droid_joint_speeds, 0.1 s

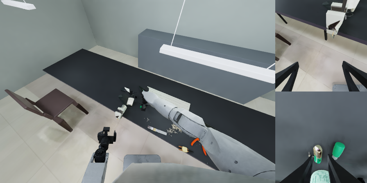R joints -42 -7 66 41 67 40 56, 622 -13 33, -1 0 -100, 20 98 0, 29. L joints -42 7 5 -115 1 23 0, 328 299 136, 78 7 -63, -1 -99 -13, 89. Torso joints -41. Base. Camera 158 61 916, 60 0 -80, 0 -100 0

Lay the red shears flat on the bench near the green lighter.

[0.11, -0.31, -0.15, 0.73, -0.21, -0.08, 0.43, 0.53, 0.00, 0.00, 0.00, 0.00, 0.00, 0.00, 0.00, 0.01, 0.000, 0.000, 0.000, 0.00]
